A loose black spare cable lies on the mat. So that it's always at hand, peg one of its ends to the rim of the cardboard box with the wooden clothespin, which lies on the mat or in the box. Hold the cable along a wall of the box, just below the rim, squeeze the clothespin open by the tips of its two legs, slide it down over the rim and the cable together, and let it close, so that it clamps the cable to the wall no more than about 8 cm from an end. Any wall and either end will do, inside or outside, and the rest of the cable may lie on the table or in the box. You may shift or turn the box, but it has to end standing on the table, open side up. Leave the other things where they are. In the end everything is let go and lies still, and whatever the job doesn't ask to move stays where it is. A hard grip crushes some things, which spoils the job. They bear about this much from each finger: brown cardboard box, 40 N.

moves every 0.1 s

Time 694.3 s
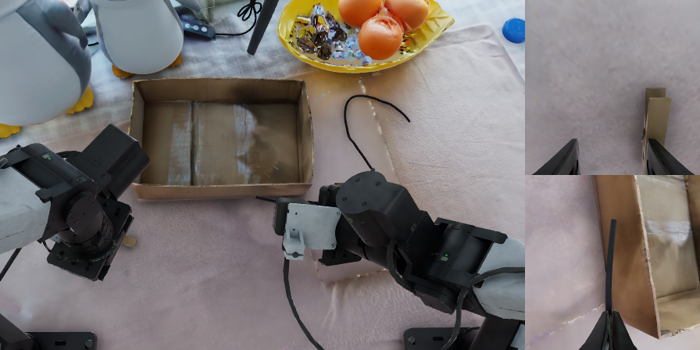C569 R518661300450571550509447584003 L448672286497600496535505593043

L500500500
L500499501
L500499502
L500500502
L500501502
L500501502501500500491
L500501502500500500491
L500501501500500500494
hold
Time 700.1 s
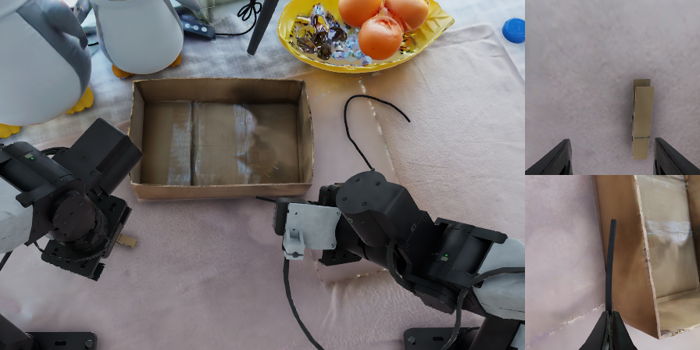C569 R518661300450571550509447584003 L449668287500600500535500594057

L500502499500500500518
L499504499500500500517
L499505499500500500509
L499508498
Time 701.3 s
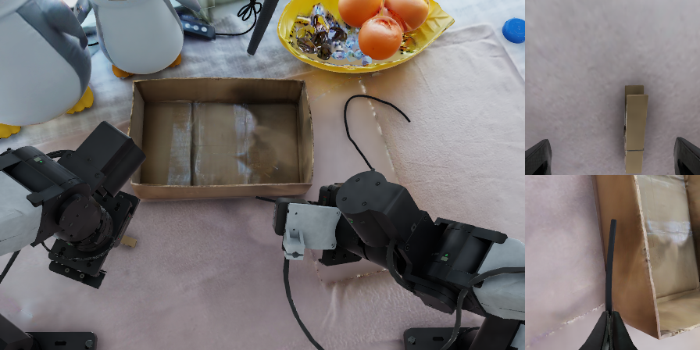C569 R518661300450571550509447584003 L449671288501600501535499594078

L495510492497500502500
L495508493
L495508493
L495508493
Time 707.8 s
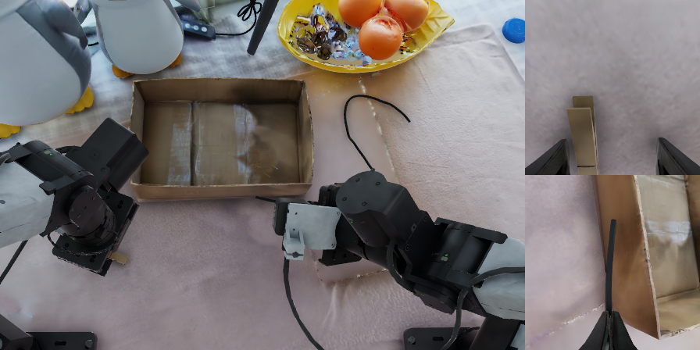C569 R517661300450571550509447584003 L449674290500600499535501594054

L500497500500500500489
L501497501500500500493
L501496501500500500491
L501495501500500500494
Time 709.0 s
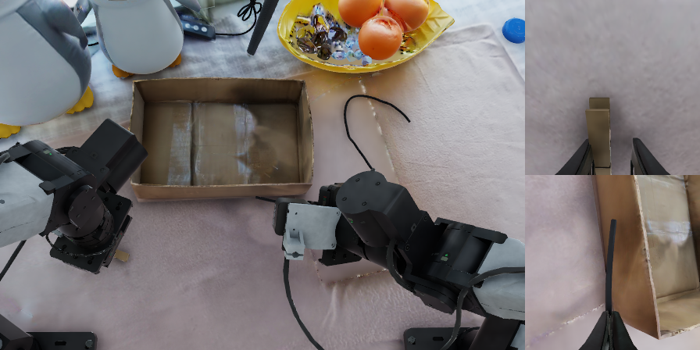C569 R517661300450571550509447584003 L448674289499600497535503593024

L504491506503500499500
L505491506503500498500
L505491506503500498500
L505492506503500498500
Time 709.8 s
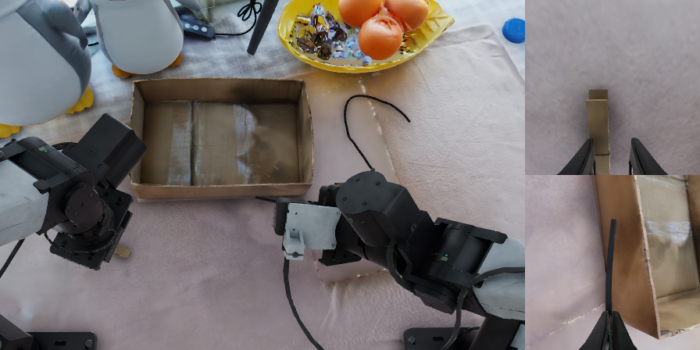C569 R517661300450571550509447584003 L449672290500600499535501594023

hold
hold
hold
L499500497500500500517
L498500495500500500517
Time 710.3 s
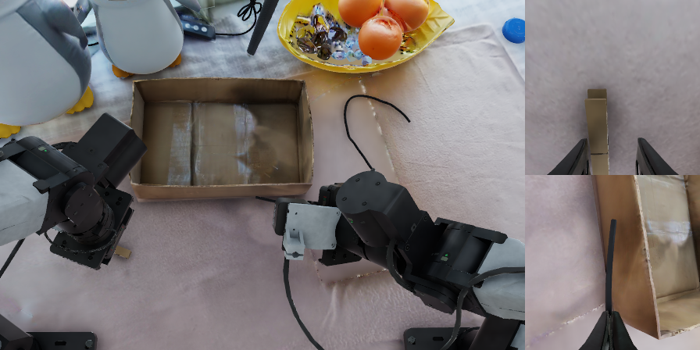C569 R517661300450571550509447584003 L449671290501600500535500594035

L497501494499499500513
L497503492499499501505
L496506492
L496508492
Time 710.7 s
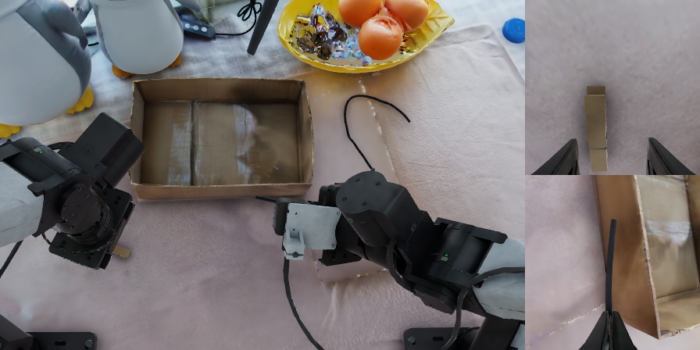C569 R517661300450571550509447584003 L450670290501600501535499594044

L496510491
L496511491
L495511490497501502500
L495511490497501502500
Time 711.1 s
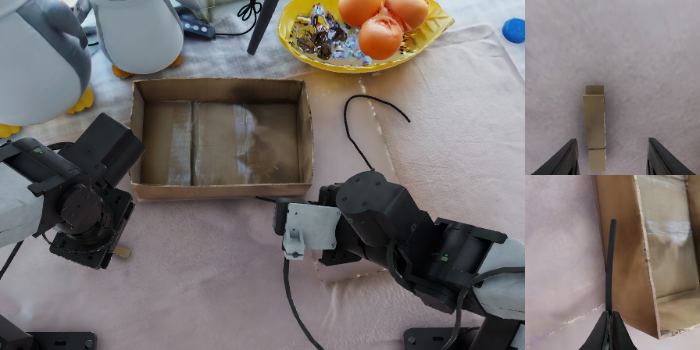C569 R517661300450571550509447584003 L450671291502600501534498594044

L495511490497501502500
L495510490497501502500
L495510489497501502500
L496508491497501502500
L498505495
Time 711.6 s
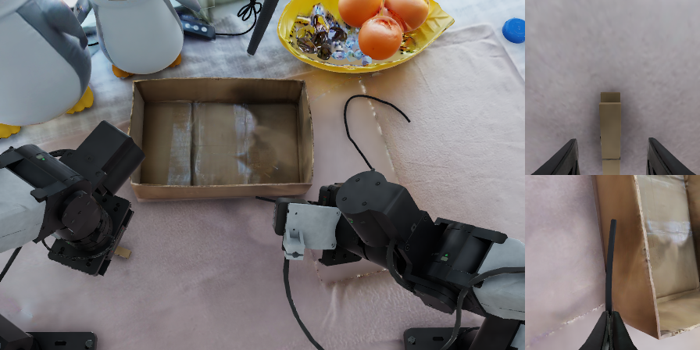C569 R517661300450571550509447584003 L449673288500600499535501594044

L499503498
hold
hold
hold
hold
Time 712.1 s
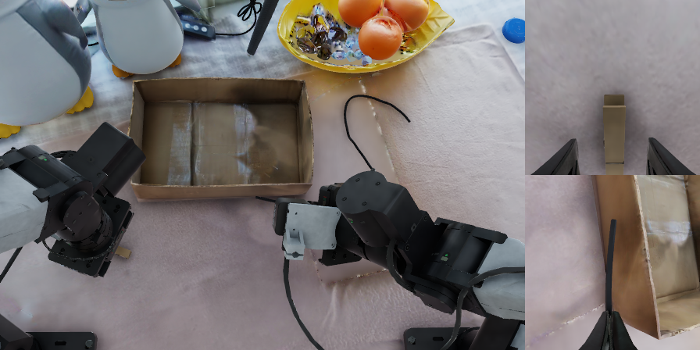C569 R517661300450571550509447584003 L448673288500600498535502594044

L500500500500500500483
L500500500500500500483
L500500500500500500491
hold
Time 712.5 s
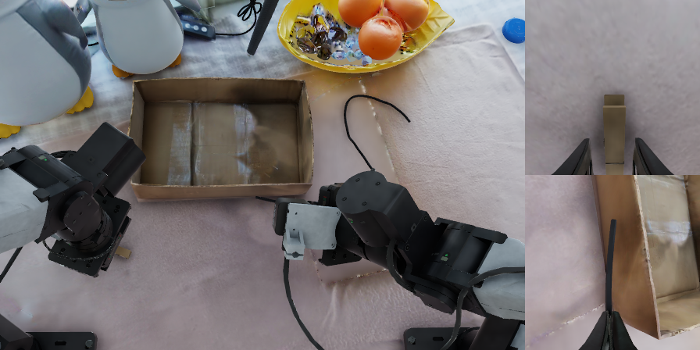C569 R517661300450571550509447584003 L448673288500600498535502594027

hold
hold
L500500500500500500487
L500500500500500500487
L500500500500500500494
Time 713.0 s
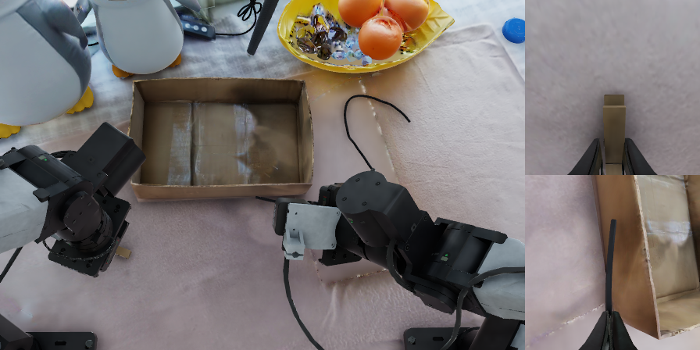C569 R517661300450571550509447584003 L448673288500600498535502594015

hold
hold
hold
L500500500500500500492
L500500500500500500492
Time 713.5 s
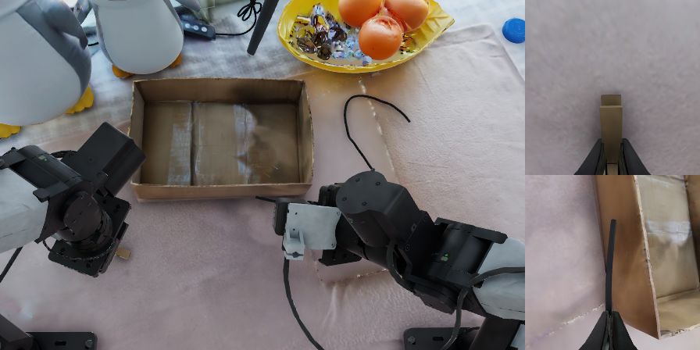C569 R517661300450571550509447584003 L448673288500600498535502594010

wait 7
L500497500
L499495500
L499492501501501499500
L498490501
L497488502505506494500
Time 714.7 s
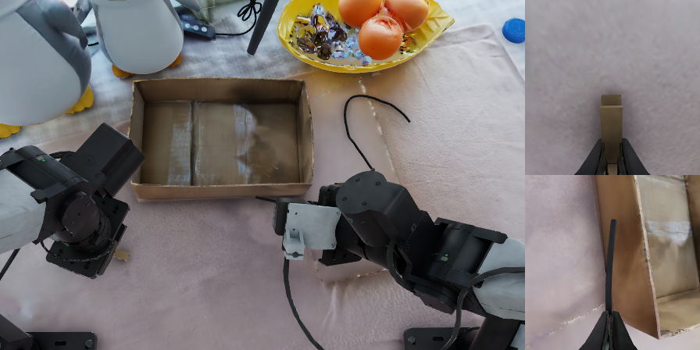C569 R517661300450571550509447584003 L448672287500600499536501593010

L497488504508511489500
L495490502510516486500
L495492501510519486500
L495493500510521485500
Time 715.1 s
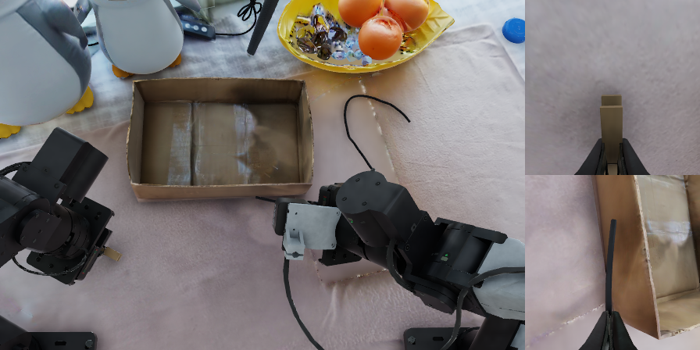C569 R517661300450571550509447584003 L446670287511599506545489589010

L496493501510523485500
L497494500511524485500
L499494500512525484500
L499495500512525484500
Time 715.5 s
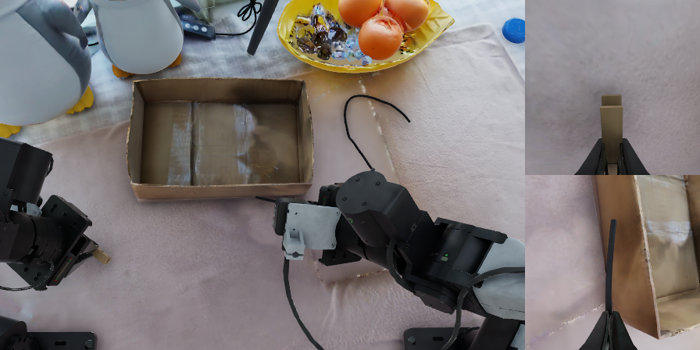C569 R517661300450571550509447584003 L443669287530595513557472577010

L500494500513526483500
L500494499514526483500
L501494499515527483500
L501494498515527482500
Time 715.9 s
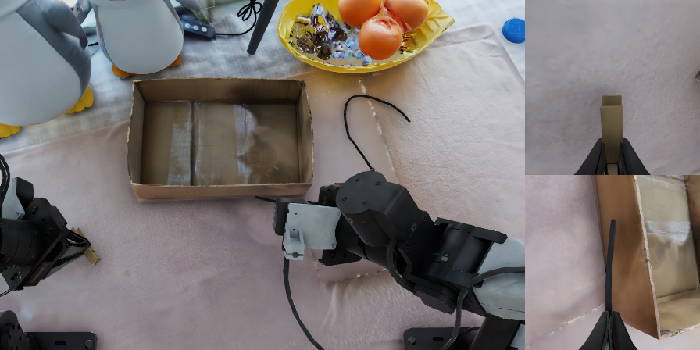C569 R517661300450571550509447584003 L441669287547587515564455562010

L501495498515527482500
L501494499517527482500
L500492502520526482500
L498491506523525483500
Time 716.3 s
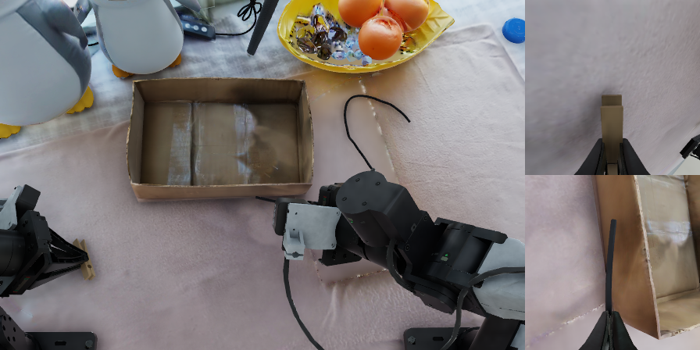C569 R517661300450571550509447584003 L441670283566575507565439546010

L495490511525524483500
L493490514526523484500
L491492516526522485500
L490495515525520486500
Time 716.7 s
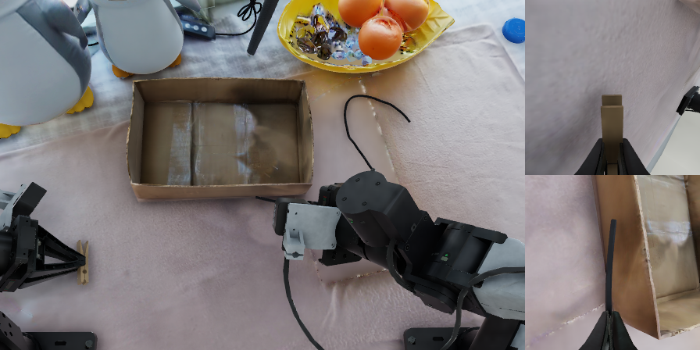C569 R517661300450571550509447584003 L440670282580560500558422525010

L489497514524518487500
L490500513520512492500
L490502513517507496500
L492500512513503499500
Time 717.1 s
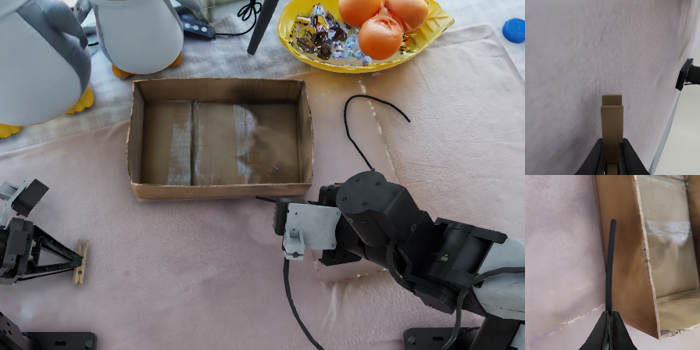C569 R517661300450571550509447584003 L439671282585552496552415507010

L492499513509500500500
L492498513507499500500
L493498513506498500500
L493498512506498500500
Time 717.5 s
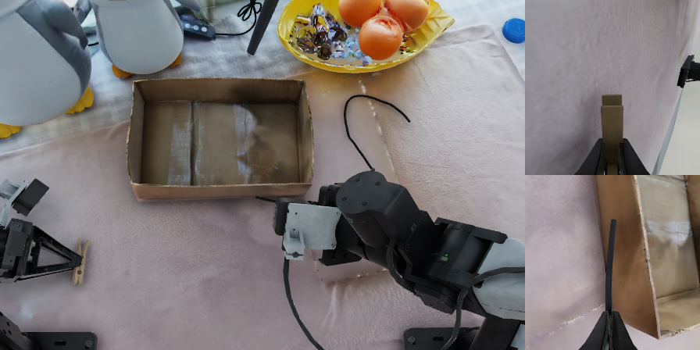C569 R517661300450571550509447584003 L439671283585552496552415503010

L493498512505498500500
L495498510504498500500
L497498506
L499499502
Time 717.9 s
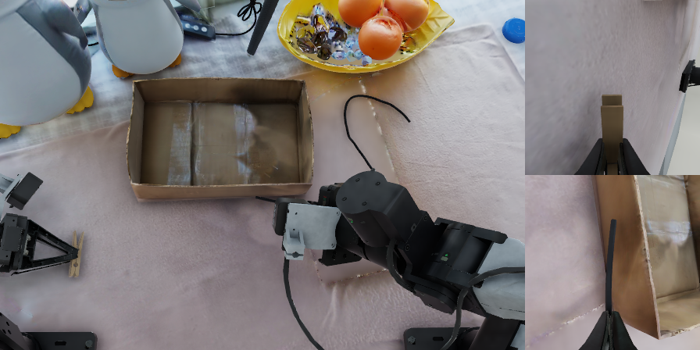C569 R517661300450571550509447584003 L437670285585552499552415501010

hold
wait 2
L500501500
L500503500
L500504500
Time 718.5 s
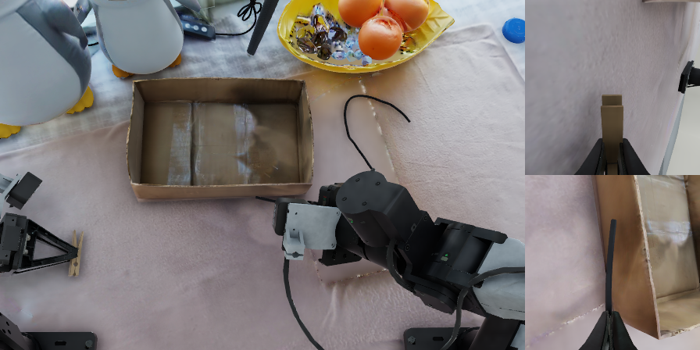C569 R517661300450571550509447584003 L438671285586552499552414501010

L500504500
L500505501
L500505501
L500504500
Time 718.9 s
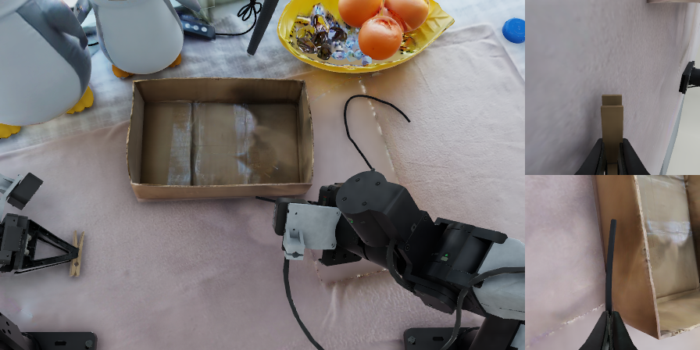C569 R517661300450571550509447584003 L437672285586552500552414501010

L500504499
L500505500
L500505499
L501505499
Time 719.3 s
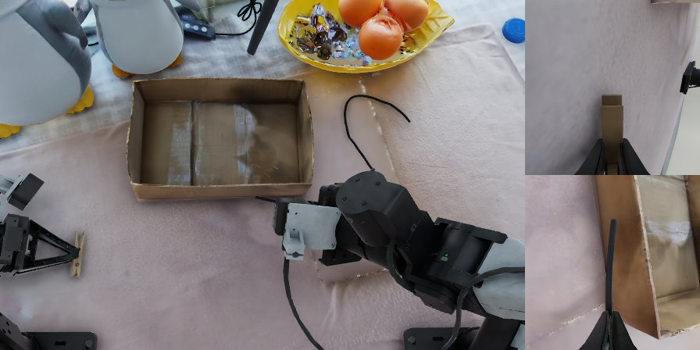C569 R517661300450571550509447584003 L437672286586552500552414501010

L501504499
L501504499
L501505498
L500505498
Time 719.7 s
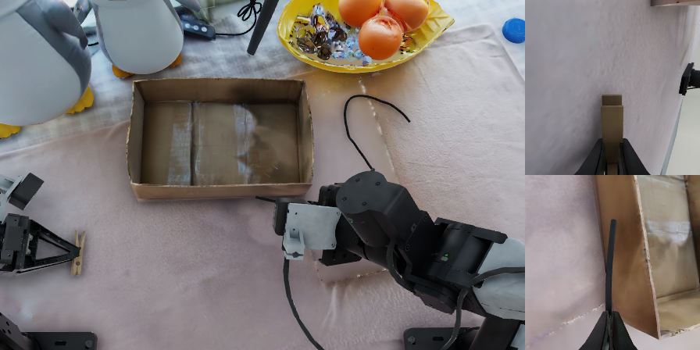C569 R517661300450571550509447584003 L438673286586551500551414501010

L500505498
L500500500500500500500
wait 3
L500501500500500500504
hold
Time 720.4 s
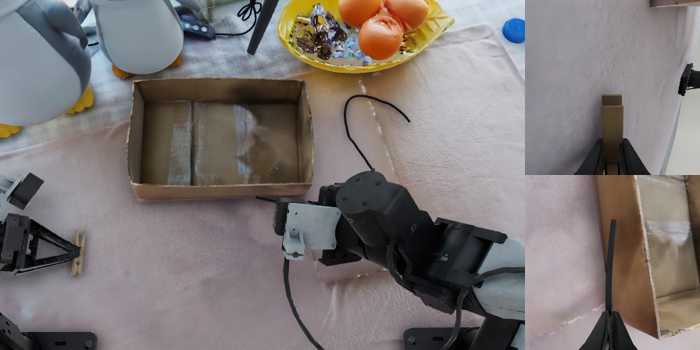C569 R517661300450571550509447584003 L438673286586550501550414501012

hold
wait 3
L498500500
L496500500
L492499500500500501505
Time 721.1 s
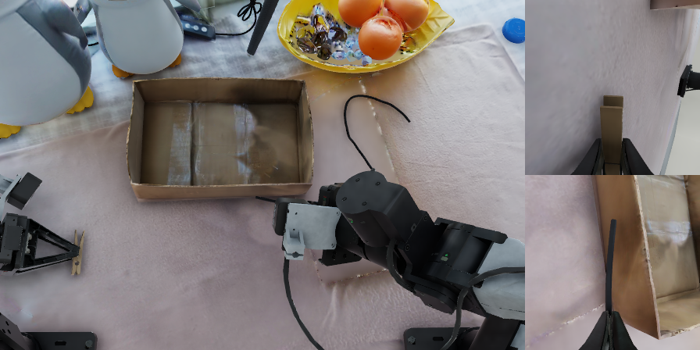C569 R517661300450571550509447584003 L437672287587550502550413502014

L490499499500501501505
L492500498
L493501496
L493501495499503501500
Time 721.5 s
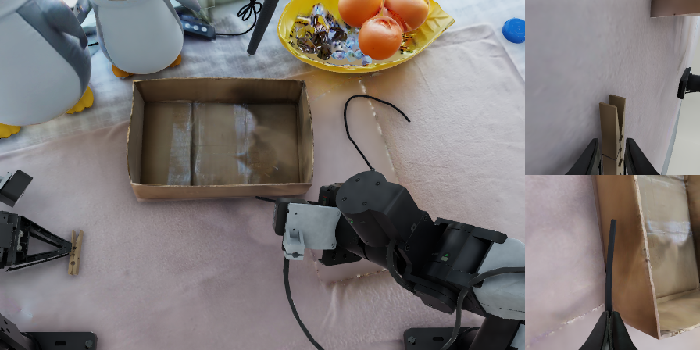C569 R517661300450571550509447584003 L434672287587550503550413502017

L492500495499503501500
L492500495499503501500
L492500495499503501500
L493500495499503501500
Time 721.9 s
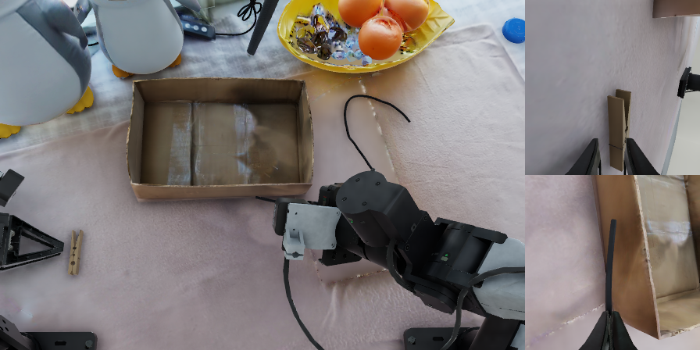C569 R517661300450571550509447584003 L431672288587550504550413501017

L496500494499503501500
L499501494499503501500
L500500495498503500500
L500500495498502500500
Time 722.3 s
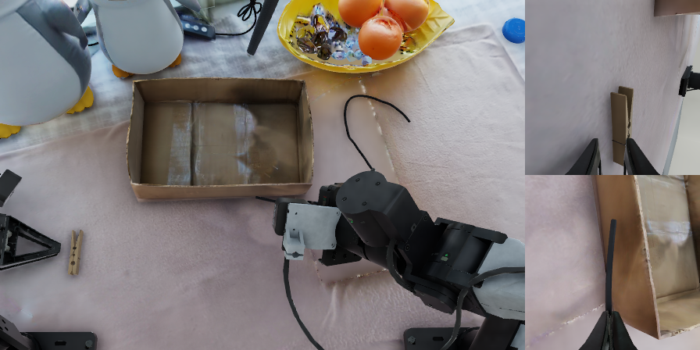C569 R517661300450571550509447584003 L431672287586550503550414500017

L500500495
L500500496
L501500497
L501500498
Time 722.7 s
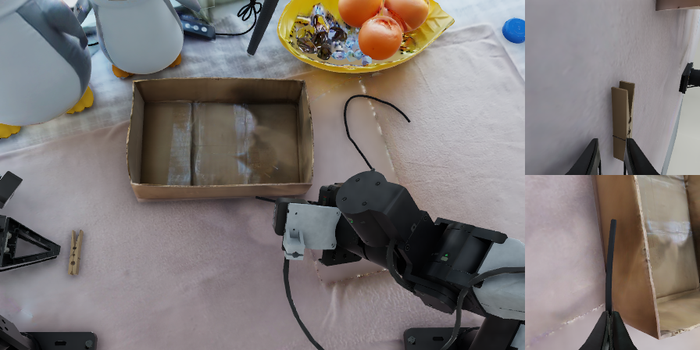C569 R517661300450571550509447584003 L431672286586551501551414501017

hold
hold
L501491500497501506500
L501483500494503512500
L501481503492504519500
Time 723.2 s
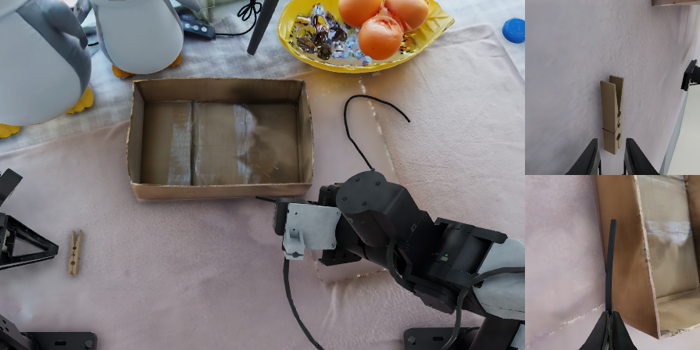C569 R517661300450571550509447584003 L431670286584554499554416502017

L501485504489504522500
L500489506487503524506
L500490506486502525506
L500491508486501526508
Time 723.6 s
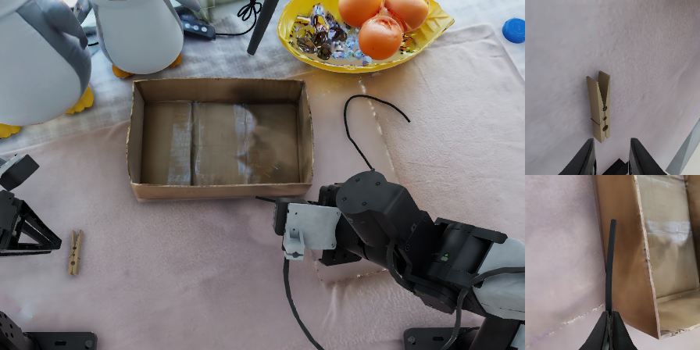C569 R517661300450571550509447584003 L432665287567572484574432503024

L500491509486501527506
L500493511487500527508
L500494512488500528505
L501495513489500528507
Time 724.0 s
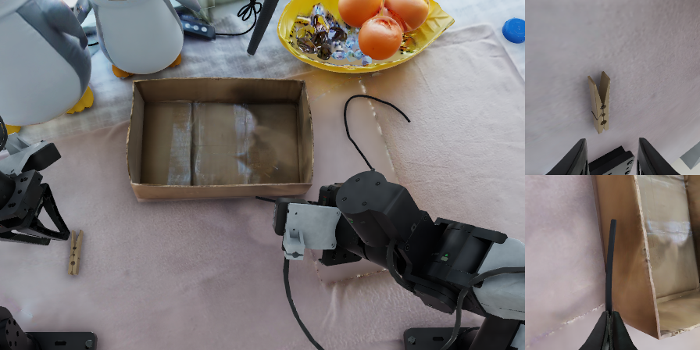C569 R517661300450571550509447584003 L434663290545584469589454505033

L501496514489500528505
L501499513489500527507
L500501512491499525505
L500501511493499522500
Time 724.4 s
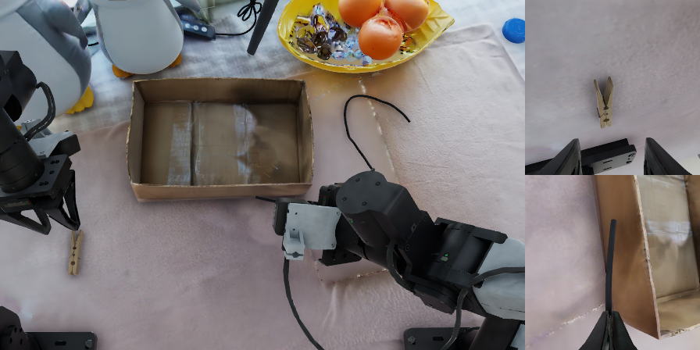C569 R517661300450571550509447584003 L435662293523587456597477505041

L500501511495500520505
L501502511495501519505
L501502511495501519500
L500502509497500515500
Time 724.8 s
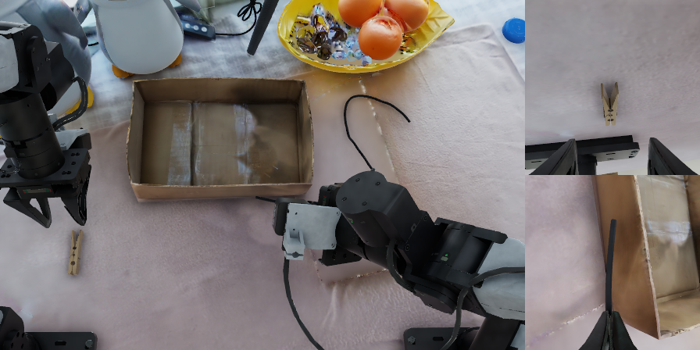C569 R517661300450571550509447584003 L436663295508585449600493503045

L499501507500499510500
L499500505502499506500
L500499505502500504500
L501499505502500503500
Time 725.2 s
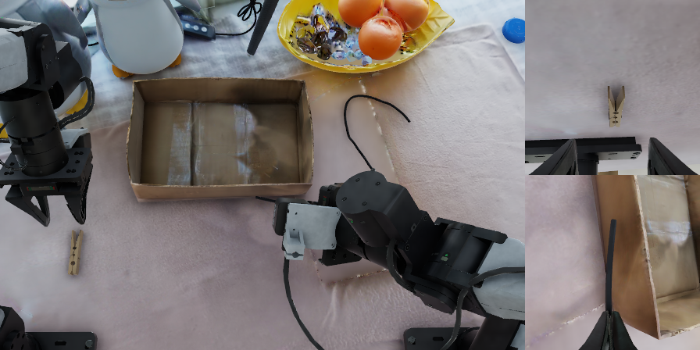C569 R517661300450571550509447584003 L435663295504585448600498504045

L502499505502500503500
L502499503
hold
hold
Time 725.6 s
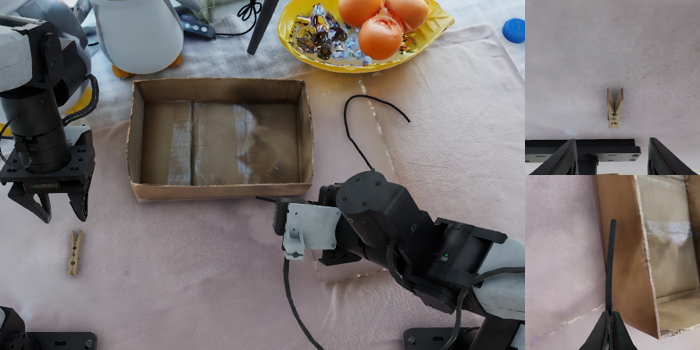C569 R517661300450571550509447584003 L436663296502586449600500504045

hold
hold
hold
L500508493
L500514488
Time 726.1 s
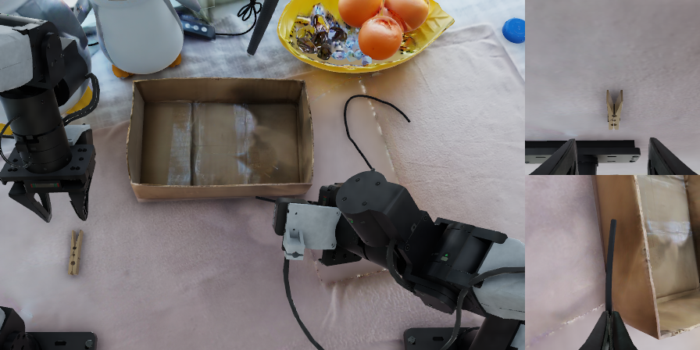C569 R517661300450571550509447584003 L436663296502587450600500504045

L500514485499501500500
L499514483
L499514486
L499515486
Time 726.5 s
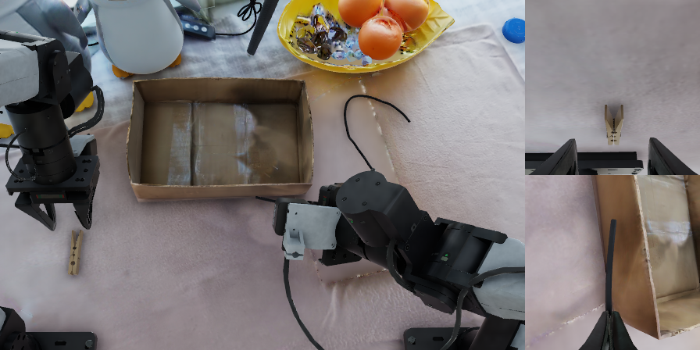C569 R517661300450571550509447584003 L436668294501587451600500503045

L499513486
L500512488
L500512490
L499510490
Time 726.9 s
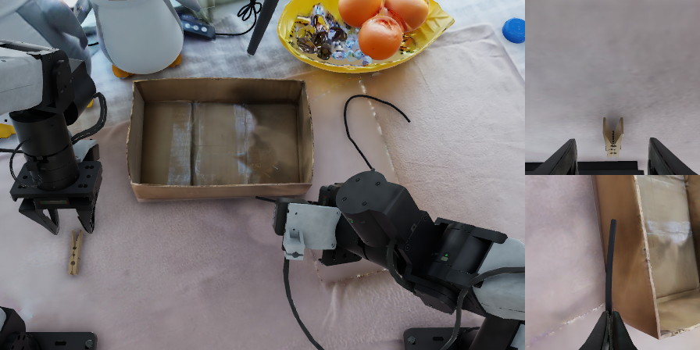C569 R517661300450571550509447584003 L436670294501587451600500503045

L499511490497501500500
L499512490497501500500
L499511490497500500500
L499508489497500500500
